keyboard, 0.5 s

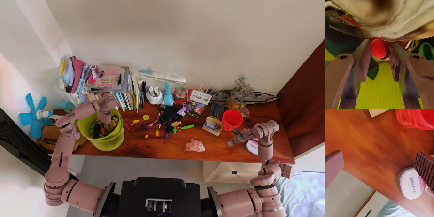R 451 1126 478, 2 95 31, 80 -21 57, 81. L -398 1139 547, -26 95 -19, 85 13 -52, 22. Camera 1301, 0 85 53, 100 0 0

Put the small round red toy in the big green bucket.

R> d3 x28 L> d1 w1 z39
